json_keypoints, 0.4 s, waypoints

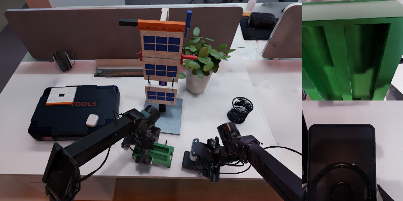R 286 -166 57, 10 44 -89, 97 -24 -1, 70. L 323 29 65, -5 -24 -97, 98 -22 1, 78. Camera 4 -4 815, 61 6 -79, 5 -100 -3
{"right": {"points": [274.4, -218.3, 163.9, 242.3, -154.9, 57.2, 330.0, -176.4, 56.2]}, "left": {"points": [328.5, 58.2, 181.3, 370.8, 18.7, 65.4, 275.0, 39.9, 64.7]}}

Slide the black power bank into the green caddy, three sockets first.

{"right": {"points": [275.2, -211.8, 147.0, 263.0, -148.7, 42.8, 311.0, -158.8, 42.6]}, "left": {"points": [326.8, 50.7, 162.5, 347.6, 13.1, 47.0, 292.0, 25.1, 47.0]}}
